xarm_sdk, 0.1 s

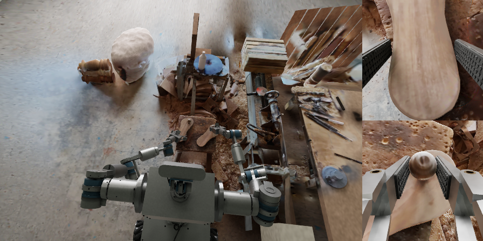R 680 -229 63, 56 16 -81, 28 -96 0, 33. L 608 34 22, 59 -25 -77, -40 -92 0, 80. Camera -127 -4 1559, 49 3 -87, 10 -99 2
right.set_servo_cartesian([679.9, -229.3, 62.6, 179.8, -35.8, 16.4])
right.set_gripper_position(298)
left.set_servo_cartesian([608.2, 34.4, 21.7, -179.8, -39.8, -23.5])
left.set_gripper_position(725)

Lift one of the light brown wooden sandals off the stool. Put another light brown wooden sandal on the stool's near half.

right.set_servo_cartesian([672.3, -225.2, 74.4, 179.8, -35.8, 14.0])
right.set_gripper_position(0)
left.set_servo_cartesian([611.9, 43.2, 33.8, -179.5, -39.8, -32.3])
left.set_gripper_position(347)
